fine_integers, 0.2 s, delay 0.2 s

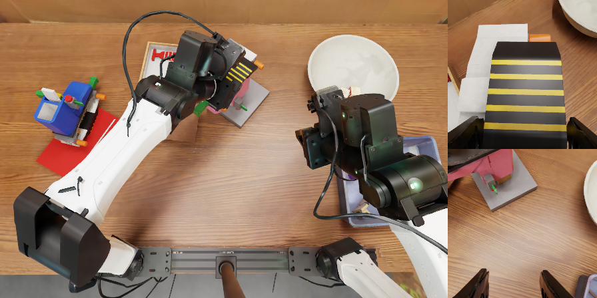R 263 -156 273, 58 22 -78, 34 -94 -1, 38. L 408 8 234, 55 -47 -69, -63 -78 2, 55. Camera 55 23 816, 30 -1 -95, 0 -100 1
26347,-15571,27272,-28104,-4921,-9781,3798,40801,807,23350,25081,-8771,10578,5536

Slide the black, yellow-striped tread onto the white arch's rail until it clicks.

26333,-15565,27291,-28100,-4926,-9786,3778,42101,2399,23427,25343,-8675,10838,1465
